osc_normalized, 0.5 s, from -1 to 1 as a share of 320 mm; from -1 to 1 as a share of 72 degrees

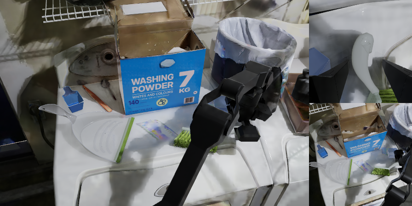R 311 -342 17, 7 5 -100, -99 15 -6, 55. Camera -249 49 681, 74 -15 -65, -20 -98 0

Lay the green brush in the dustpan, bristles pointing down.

[0.006, 0.002, -0.016, 0.007, 0.002, 0.002, 1.00]
